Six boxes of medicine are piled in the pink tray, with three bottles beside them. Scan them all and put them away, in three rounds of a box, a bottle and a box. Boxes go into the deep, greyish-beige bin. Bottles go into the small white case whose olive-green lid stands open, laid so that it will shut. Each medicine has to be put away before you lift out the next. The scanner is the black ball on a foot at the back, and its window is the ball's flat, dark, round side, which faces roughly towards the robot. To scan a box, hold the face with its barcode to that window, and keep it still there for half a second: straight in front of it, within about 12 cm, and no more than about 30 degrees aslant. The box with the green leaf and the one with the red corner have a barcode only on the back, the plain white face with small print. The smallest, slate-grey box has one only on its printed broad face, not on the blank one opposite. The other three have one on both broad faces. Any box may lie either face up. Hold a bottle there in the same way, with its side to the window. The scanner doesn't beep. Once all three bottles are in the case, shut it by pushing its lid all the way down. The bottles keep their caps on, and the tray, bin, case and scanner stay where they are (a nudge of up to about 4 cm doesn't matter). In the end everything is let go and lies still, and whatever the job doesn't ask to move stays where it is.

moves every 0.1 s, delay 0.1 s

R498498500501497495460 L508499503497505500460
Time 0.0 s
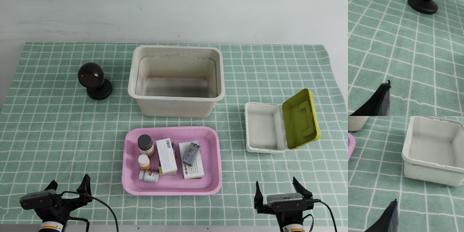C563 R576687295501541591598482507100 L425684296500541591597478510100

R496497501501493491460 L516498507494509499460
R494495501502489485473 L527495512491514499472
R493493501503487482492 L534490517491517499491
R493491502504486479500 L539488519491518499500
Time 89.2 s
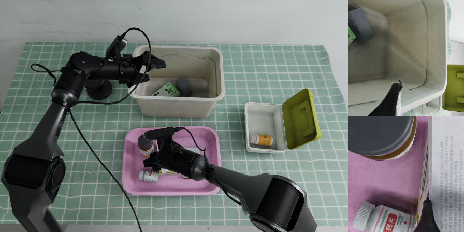C563 R495700316494597525597500523048 L486650370576554537560420493081

R500469501498501503500 L500500500500500500492
R498458501497502507500 L500500500500500500495
R496453502495504514500
R495452502493505519500
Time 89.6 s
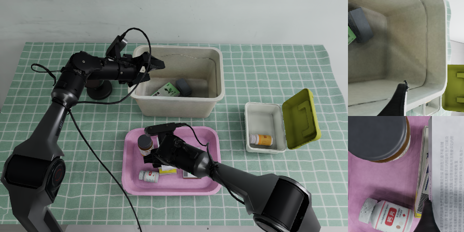C563 R496693316493597522598502521048 L486650370576554537560420493074

R493456503492506522500
R491458503492506523500
R490460503492506523500
R489461504492506524500
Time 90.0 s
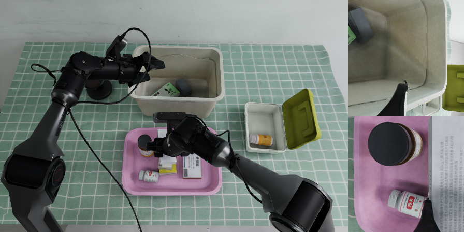C563 R496682318475596514597524511048 L486650370576554537560420493074

R488461505492506524500
R488460505493506525500
R487460506494507525500 L496496492497497497500
R487460507494507525500 L492492484494495493500
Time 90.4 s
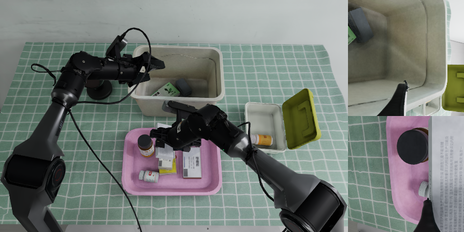C563 R494673319455589507589545499048 L486650370576554537560420494074

R488461506494507524500 L488487476491492489500
R490463506493507524500 L486484471489491486500
R490463506493507524500 L485483468488490484500
R491463506493507524500 L485483467487490484500
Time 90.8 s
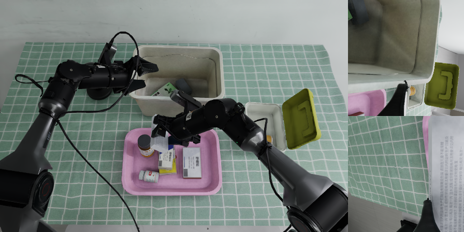C563 R491664321435576504575565486048 L482646362578549538550414508074

R491463506493507524500 L486485466487490483500
R491462506493507524500 L487485465487490483500
R492462507494507524500 L489487463487490483500
R492462507494508524500 L490487462488491483500
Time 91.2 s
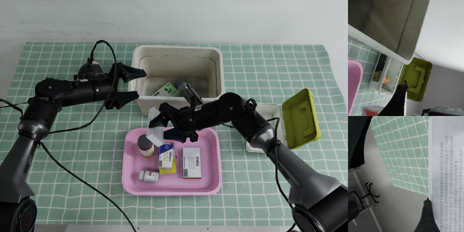C563 R488655323420559503556578473048 L476641350581540543531409526074

R493462507494508524500 L491489462488491483500
R494464507494507522500 L493491465489492485500
R496470505496506517500 L496494474492495489500
R497473505497505515500 L497495478493496490500
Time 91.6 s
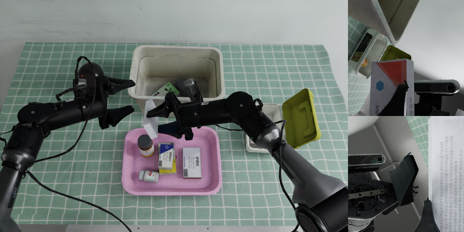C563 R486647325409540506535585462048 L473637338582532548511409540074

R497474504497505514500 L497496481494496491500
R498475504498505514500 L497497482494497492500
R499477504498505512500 L498497485495497493500
R499481503500504509500 L499498490497499496500
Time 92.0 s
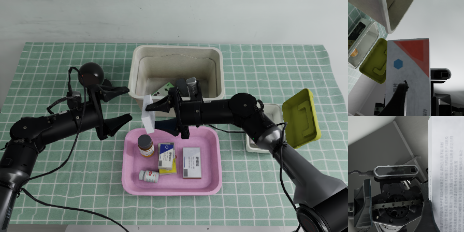C563 R485642326405529508522587456048 L471636332582527551500411546074

R500482503500503508500 L501499495
R500482503500503509500 L501500498
R499481502499503510500 L501501498
R499480502499503510500 L501501498
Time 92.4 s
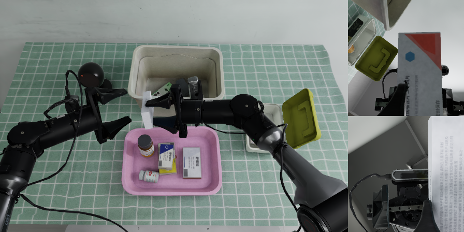C563 R484640327403522511515587453048 L470635331581526552497412548074

R499480502499503509500 L501501498
R500483502500503507500 L502501499
R501487501501502505500 L502500498
R501489500501502504500 L502500498
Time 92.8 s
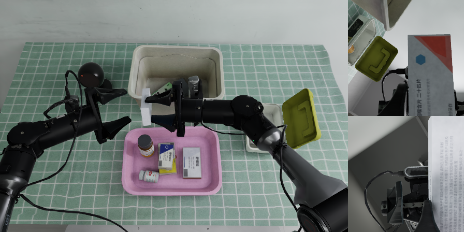C563 R484637328402516513508586450048 L470635331581526552497412548074

R501490499502501503500 L502500499
R501490499502501503500
R501489499502501502500
R501491500
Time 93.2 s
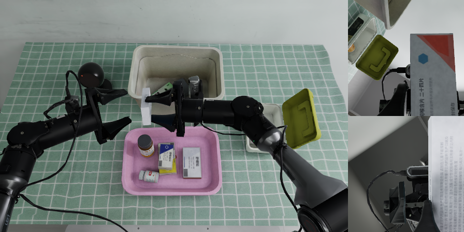C563 R484636328402515514506587450048 L471635330582526552498412548074

R500495500
R500497500
R500497500
R499498500
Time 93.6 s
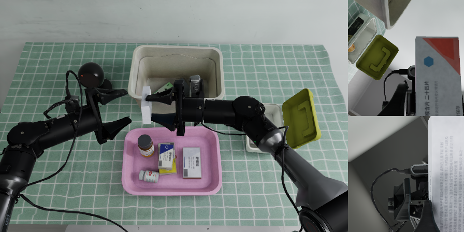C563 R484635328402514514505587451048 L471635330582526551498412548074

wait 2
L506502504499499499500
L512504508
L517506512499498498500
L516507515500497498500
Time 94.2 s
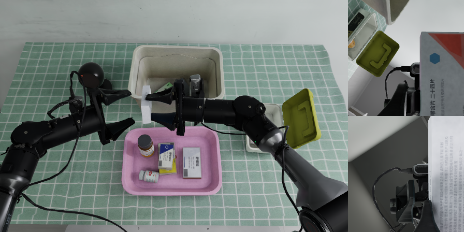C563 R484634328402514515505587451048 L474635330583525550497413549074

L514506515500497499500
L511506513
L509505511500498500500
L507503510
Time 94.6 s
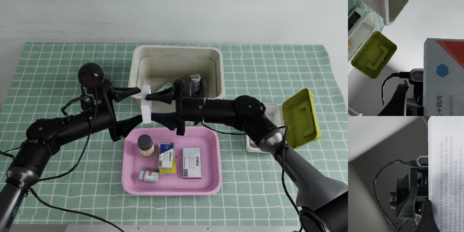C563 R484634328402514515505587451048 L479637333583524550495414550074

L505502508
L505502508
L506503508501498500500
L507503508
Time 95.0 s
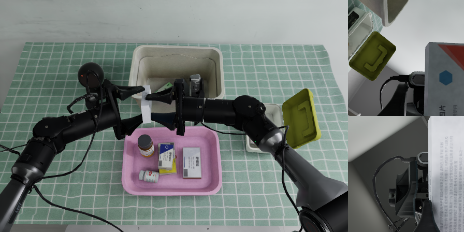C563 R484634328402514515505587451048 L481638335583524551494414550074

L504502507
L501502505
L500501504
L500501504
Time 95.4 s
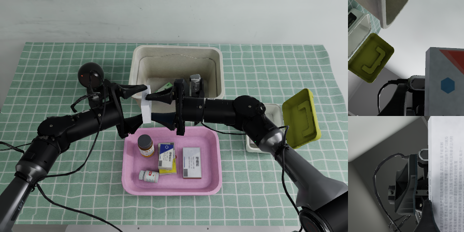C563 R484634328402514515505587451048 L482638336582523552493414550074

L500501504
L500501504
L500501503
hold
hold
